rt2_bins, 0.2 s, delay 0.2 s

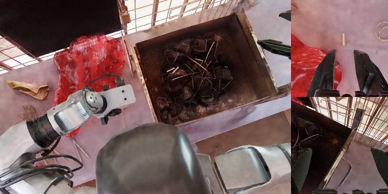R 244 -338 240, 67 43 -60, 52 -86 -4, 82. L 213 54 49, -3 -35 -94, -100 1 2, 24. Camera 103 3 691, 17 -5 -98, -30 -96 0

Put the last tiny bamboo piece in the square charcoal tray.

0 128 128 128 128 128 128 0 128 128 128 128 128 128 179
